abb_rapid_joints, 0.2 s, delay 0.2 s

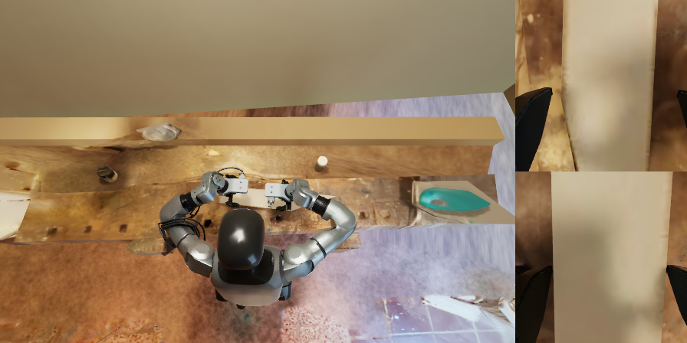R joints -80 -67 59 -25 39 57 54, 248 -96 31, 1 36 -93, 100 -7 -1, 75. L joints -72 57 -43 -24 -22 64 -71, 253 54 54, -3 -50 -86, -100 6 0, 81. Camera -40 -36 1045, 37 2 -93, 4 -100 -1
T_ROB_R: MoveAbsJ [-79.9,-67.1,59.1,-25.0,39.4,57.0,53.6], vmax, fine, tool0;
T_ROB_R: g_MoveTo 74.9;
T_ROB_L: MoveAbsJ [-72.5,56.9,-43.2,-23.8,-22.1,63.9,-71.1], vmax, fine, tool0;
T_ROB_L: g_MoveTo 81.0;

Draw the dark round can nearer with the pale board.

T_ROB_R: MoveAbsJ [-80.3,-67.7,58.7,-24.9,39.6,55.9,54.9], vmax, fine, tool0;
T_ROB_R: g_MoveTo 55.4;
T_ROB_L: g_MoveTo 81.6;
